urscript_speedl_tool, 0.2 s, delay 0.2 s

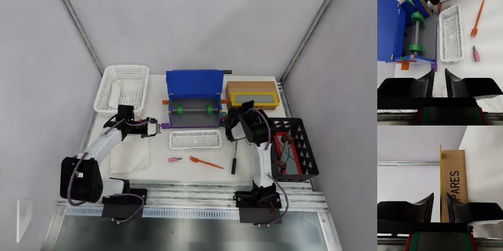R 341 872 643, 86 1 51, -1 100 0, 33. L -146 823 466, 84 48 24, 2 41 -91, 26. Camera 960, 0 86 51, 100 0 0

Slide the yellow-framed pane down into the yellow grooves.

speedl(in_tool([0.000, 0.000, 0.000, 0.00, 0.00, 0.00]), a=5) # right
rq_move(154) # right
speedl(in_tool([0.000, 0.000, 0.000, 0.00, 0.00, 0.00]), a=5) # left
rq_move(179) # left
